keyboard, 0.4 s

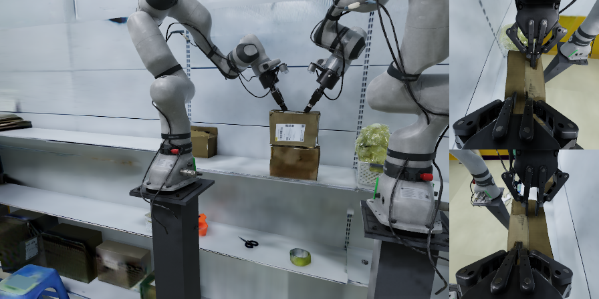R 351 112 1228, -49 87 10, 29 5 96, 4. L 264 112 1288, 47 86 -18, -29 -5 -96, 24. Camera 405, 0 23 97, 100 0 0

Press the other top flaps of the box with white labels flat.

R> d15 r43 i1 z40 L> a15 r43 z20
